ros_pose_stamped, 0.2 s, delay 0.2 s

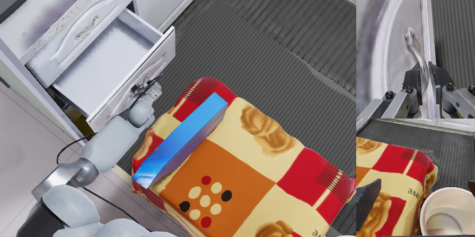R 307 -326 230, 79 23 -56, 28 -96 0, 100. L 473 501 -125, 44 43 -79, 1 -88 -47, 11. Camera 99 31 1272, 25 20 -95, 63 -78 0
right_pose: {position: {x: 0.3075, y: -0.3260, z: 0.2295}, orientation: {x: -0.875, y: -0.125, z: -0.463, w: 0.067}}
right_gripper: {position: 0.1004}
left_pose: {position: {x: 0.4726, y: 0.5011, z: -0.1251}, orientation: {x: -0.944, y: 0.051, z: -0.222, w: 0.239}}
left_gripper: {position: 0.0107}

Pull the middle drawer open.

left_pose: {position: {x: 0.4713, y: 0.4713, z: -0.1283}, orientation: {x: -0.948, y: 0.050, z: -0.243, w: 0.197}}
left_gripper: {position: 0.0094}
